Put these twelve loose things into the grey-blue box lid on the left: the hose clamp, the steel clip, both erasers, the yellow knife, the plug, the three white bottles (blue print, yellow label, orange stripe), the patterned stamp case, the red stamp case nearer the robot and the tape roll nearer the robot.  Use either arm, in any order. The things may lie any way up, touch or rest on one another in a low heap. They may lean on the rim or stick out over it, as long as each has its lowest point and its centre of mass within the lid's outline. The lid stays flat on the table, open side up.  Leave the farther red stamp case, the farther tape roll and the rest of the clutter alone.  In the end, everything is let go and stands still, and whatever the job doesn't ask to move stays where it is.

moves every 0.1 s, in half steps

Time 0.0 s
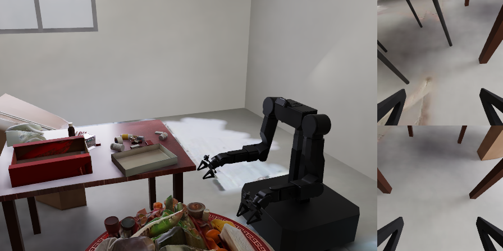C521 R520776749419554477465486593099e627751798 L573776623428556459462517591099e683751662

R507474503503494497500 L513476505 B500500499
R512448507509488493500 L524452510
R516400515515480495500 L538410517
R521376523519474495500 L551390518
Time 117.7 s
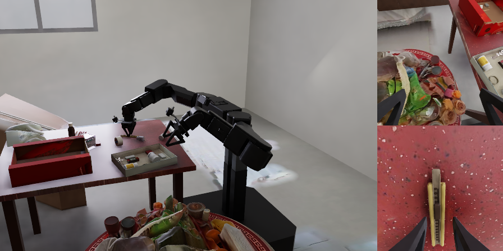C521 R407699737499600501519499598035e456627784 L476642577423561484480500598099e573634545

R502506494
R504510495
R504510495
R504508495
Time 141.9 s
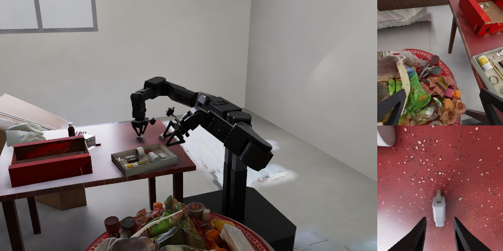C521 R428692719502600500460500408036e454621778 L476642577423561484480500598099e573634545

R503492503
R501490498e504478495
R501490496e504478495
R500490500
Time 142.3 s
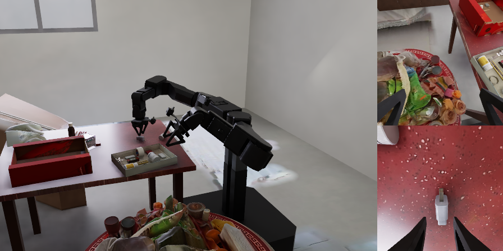C521 R428692719501600499460500408036e455619779 L476642577423561484480500598099e573634545

R501494496
R501494496
R499494497
R501496498
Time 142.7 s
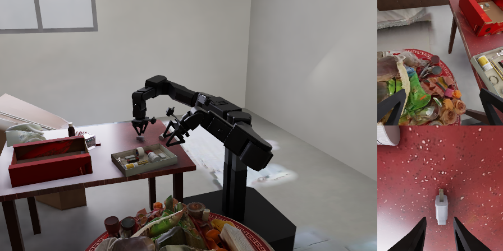C521 R428691719501600500461500408036e455619779 L476642577423561484480500598099e573634545

hold
hold
hold
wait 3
R499512497500496500500
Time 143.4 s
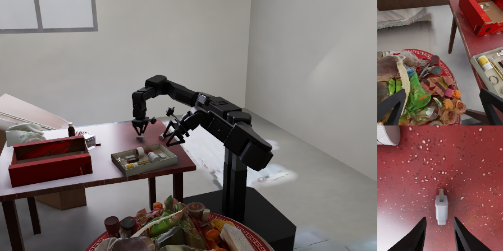C521 R428691719500600500462500408036e455619778 L476642577423561484480500598099e573634545

R498526495502492501500
R503538497501494498500
R510546497e491492484
R506536502e496480483
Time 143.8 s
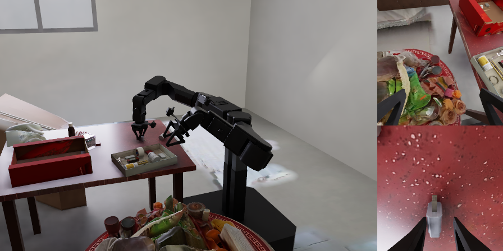C521 R427698718500600499465499406036e453620777 L476642577423561484480500598099e573634545

R506522511505500498500
R500504500
R504504501
R501502503
hold
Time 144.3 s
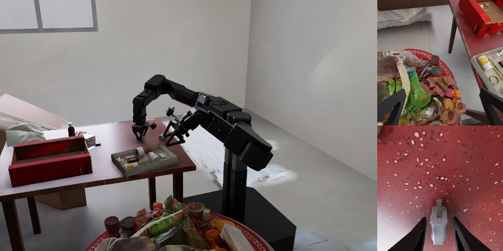C521 R428699718500600500465500406036e453618776 L476642577423561484480500598099e573634545

hold
R501502503501502498463
R501502503501502498463
R501502503501500498478
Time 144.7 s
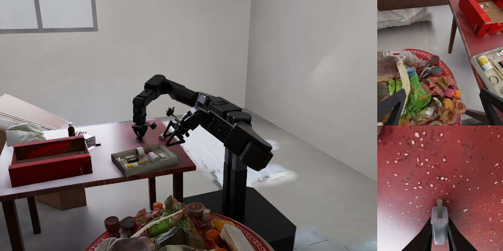C521 R428699718500600500465500406018e453618776 L476642577423561484480500598099e573634545

R502502501501500498482
R502502501500502500482
R500500500500502500482
R502480501
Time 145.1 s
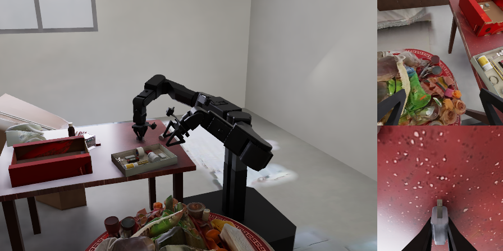C521 R428699719501600500465500406018e453617775 L476642577423561484480500598099e573634545

R500460500
R494434498e519450497
R490414494498498506490e526436495
R490440498500498506490
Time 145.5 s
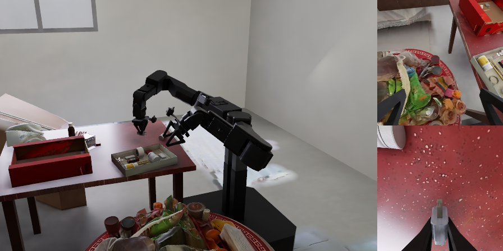C521 R428688718502600499465500406018e456611775 L476642577423561484480500598099e573634545

R490478498502500507490
hold
hold
hold
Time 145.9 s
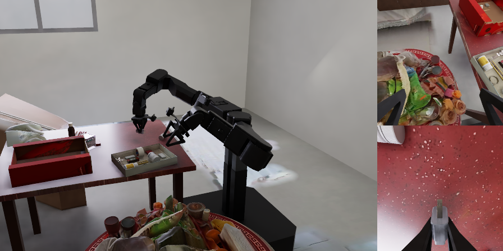C521 R428687718500600500465500406018e457609775 L476642577423561484480500598099e573634545

hold
R510498485500506500490
R521496468499514497490
R522492455500520500490
R521486452501526503490
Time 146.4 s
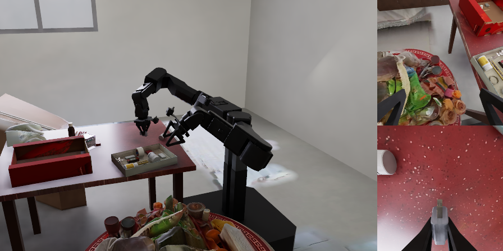C521 R434688711504600499454500411018e455605769 L476642577423561484480500598099e573634545

R518476454503524508490
R525480452505522504490e503456449
R532486452506522502490e497474458
R535490445499522502490
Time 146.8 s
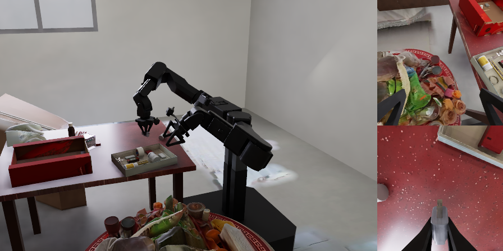C521 R439684700501600499437500422018e456596758 L476642577423561484480500598099e573634545

R540492447502520501490
R541488452504520501490e498482462
R538484446499520502490e496490473
R540488443497520501490
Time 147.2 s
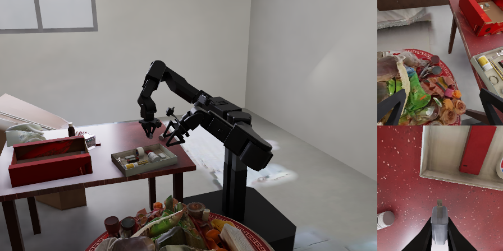C521 R445683691500600500425500433018e455593751 L476642577423561484480500598099e573634546

R545494440500516500490
R546498443502514501490e482508463
R545504447502512501490e474528474
R550516440496510494490
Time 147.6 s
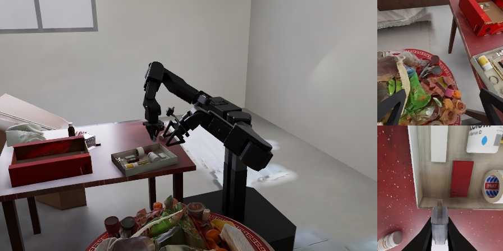C521 R453684678499600500416499446018e452594743 L476642577423561484480500598099e573634545

R533514470
R524518477e471542493
R515530484498502499490e462564509
R519540484494504493490
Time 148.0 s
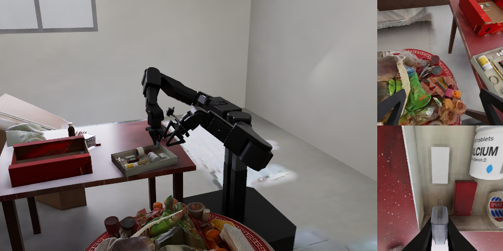C521 R457689673501600501415501447018e447602739 L476642577423561484480500598099e573634545

R512528498
R503516497e480542513
R501516498e478550517
R507520498
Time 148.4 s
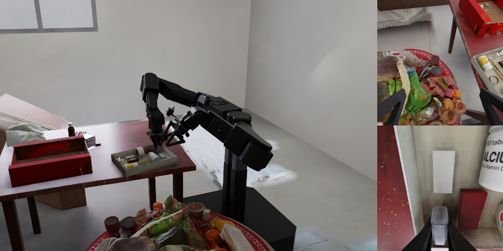C521 R458694672501600501415502447018e443609739 L476642577423561484480500598099e573634545

R499510502
R498504499
R500510500e491526512
R502514501e489532511
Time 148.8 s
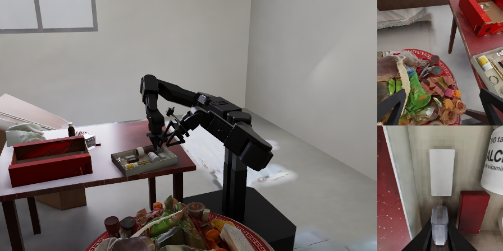C521 R458697672500600501415501447018e442612739 L476642577423561484480500598099e573634545

R504510501
R499500504498500499514
R499498504498500499509
R497498501498502499508
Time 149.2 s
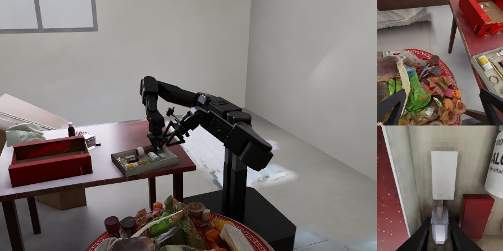C521 R458697672501600500415501447026e441614739 L476642577423561484480500598099e573634545

R497498503
R497498503
hold
hold
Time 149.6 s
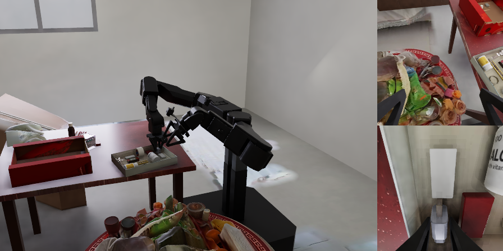C521 R458697672501600500415501448026e441614740 L476642577423561484480500598099e573634545

hold
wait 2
R501478503499502502500
R502458505
R503440519500508500500
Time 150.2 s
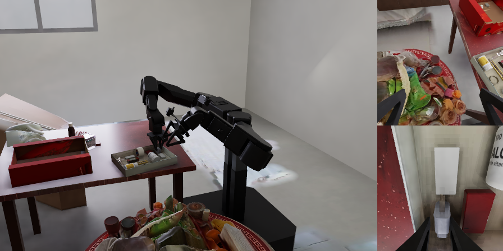C521 R458696673502600500414502448026e442614742 L476642577423561484480500598099e573634545

R497428529499514504500
R498444549499524504500
R503464562499530502500
R508484572500532500510
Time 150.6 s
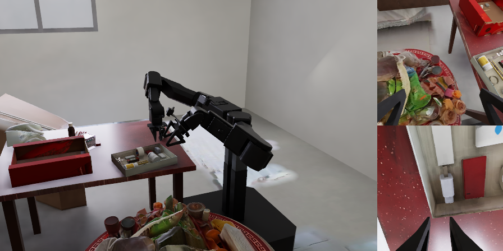C521 R457686683500600499406500466027e447609755 L476642577423561484480500598099e573634545

R510496577502536501510
R512502578502538501513
R515502577501536498509
R513502576501536498512
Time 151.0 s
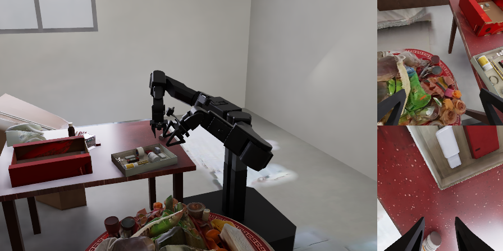C521 R458687697500600499400500493042e454611771 L476642577423561484480500598099e573634545

R509504575501538498508
R510502573500536500507
R510502573500538500500
R512502567500534500500e550538576
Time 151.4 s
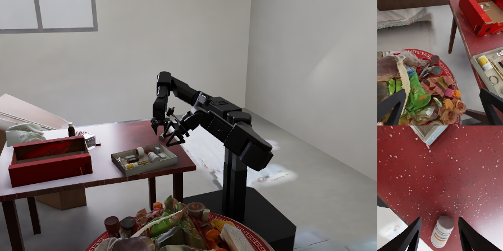C521 R459689712500600500402500520050e462615786 L476642577423561484480500598099e573634545

R510502556500528500500e544538563
R508502540498524499500
R506502522501512498500
R503500519500508500500
